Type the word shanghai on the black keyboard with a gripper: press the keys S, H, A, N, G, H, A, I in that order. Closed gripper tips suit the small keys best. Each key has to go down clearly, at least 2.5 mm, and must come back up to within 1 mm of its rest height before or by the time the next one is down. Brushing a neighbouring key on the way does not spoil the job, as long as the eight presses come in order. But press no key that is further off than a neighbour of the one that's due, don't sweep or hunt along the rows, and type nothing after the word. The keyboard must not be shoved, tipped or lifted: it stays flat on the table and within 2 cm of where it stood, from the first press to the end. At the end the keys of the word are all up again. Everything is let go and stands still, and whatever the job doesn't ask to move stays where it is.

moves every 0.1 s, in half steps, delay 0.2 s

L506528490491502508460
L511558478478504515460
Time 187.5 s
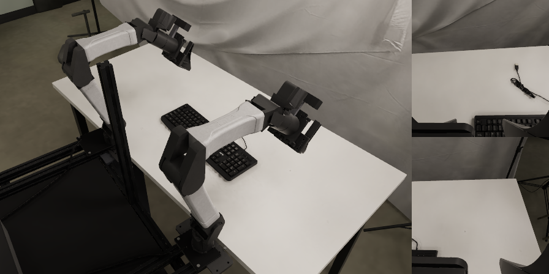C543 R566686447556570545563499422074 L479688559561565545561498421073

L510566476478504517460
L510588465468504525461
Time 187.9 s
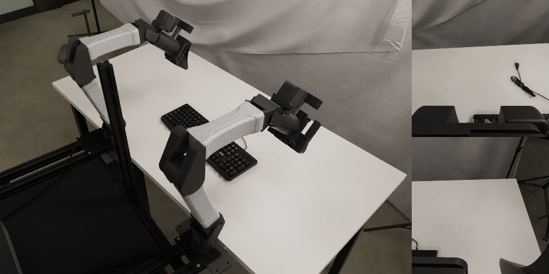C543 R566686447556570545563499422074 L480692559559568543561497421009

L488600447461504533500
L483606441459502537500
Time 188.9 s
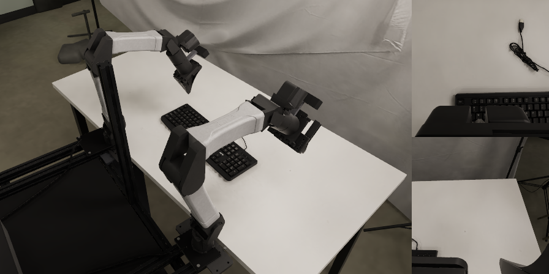C543 R566686447556570545563499422074 L482715549538590519561491421000

L465556462479500532500
L465548467483500530500
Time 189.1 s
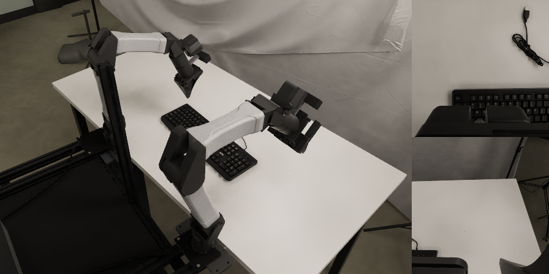C543 R566686447556570545563499422074 L481719547533593515562491422000

L465546471485500531500
L466542473487502530500
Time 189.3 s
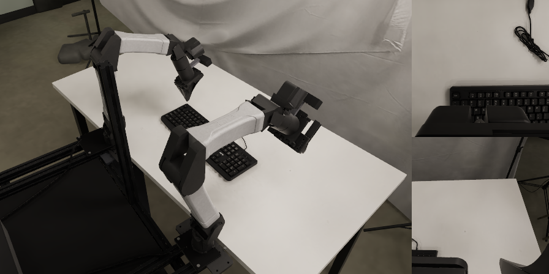C543 R566686447556570545563499422074 L481721546529595513562492422000

L468536476488502527500
L470534480490500526500
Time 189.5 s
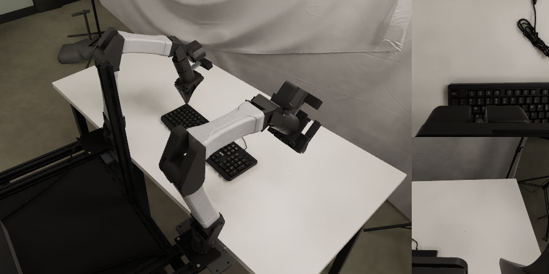C543 R566686447556570545563499422074 L480724544525596510562492422000

L471530482492500527500
L475524484493500525500
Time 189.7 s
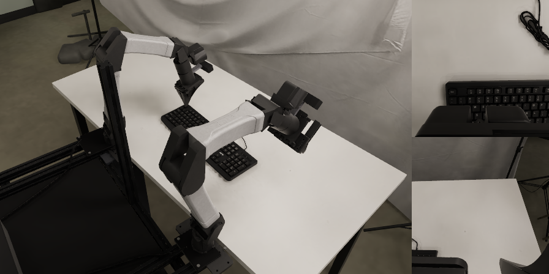C543 R566686447556570545563499422074 L479725543522597508562493422000

L476518486495500519500
L475514489495500516500
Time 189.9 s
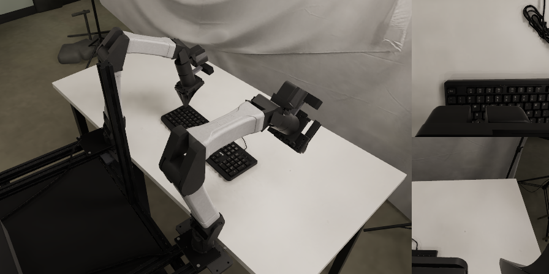C543 R566686447556570545563499422074 L479727543519598507562493422000

L475514489495500516500
L476514490495500516500
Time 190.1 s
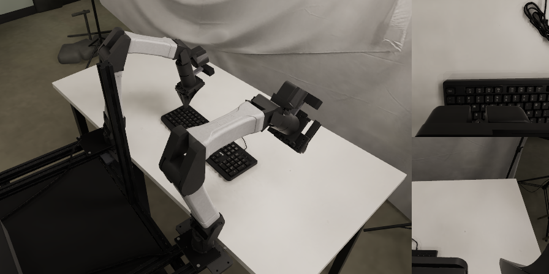C543 R566686447556570545563499422074 L479727543518598507562494422000

L476514490495500516500
L479512491496500514500
